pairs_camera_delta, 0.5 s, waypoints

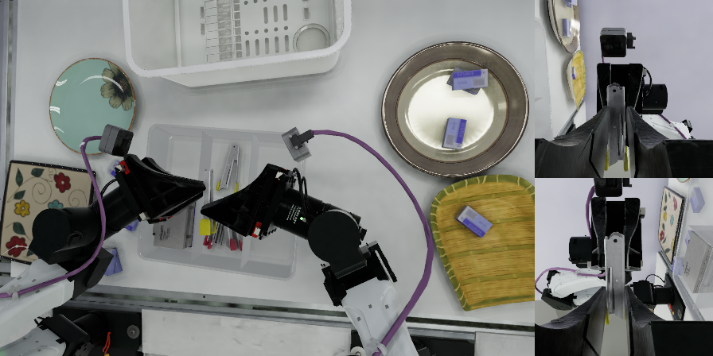R -73 39 546, -90 -38 21, 22 4 98, 17. L -100 10 553, 84 -52 -15, -20 -3 -98, 16. Camera 707, -20 -2 -98

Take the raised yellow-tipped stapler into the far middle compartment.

R: position x=+0 y=+0 z=-1 rotation rx=+0.7 ry=-0.7 rz=-0.1 grip=+21 | L: position x=+0 y=+0 z=+0 rotation rx=-0.2 ry=-0.1 rz=+0.0 grip=-14
